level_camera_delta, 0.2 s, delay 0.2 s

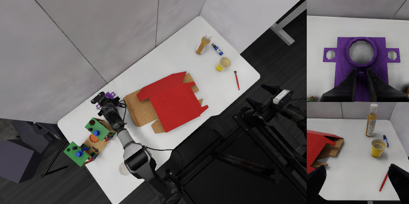R 499 712 186, -57 48 67, 76 -1 65, 100. L -261 895 166, -30 89 33, 73 -1 68, 16. Camera 948, 1 98 20, 100 -1 0

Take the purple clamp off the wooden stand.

R500500500 L491519502504499504484
